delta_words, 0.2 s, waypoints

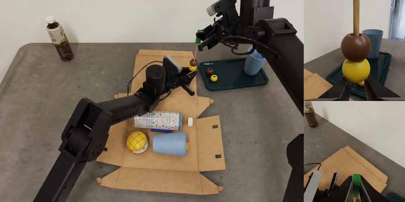R 140 431 548, -56 52 64, 76 0 65, 8. L 147 602 553, 83 7 55, 55 -1 -83, 16. Camera 718, -1 82 57, 100 1 0

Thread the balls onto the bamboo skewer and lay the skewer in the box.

R right 1 down 28 away 2 tipnear 1 close 8 L up 12 tipaway 1 tipright 1 close 1
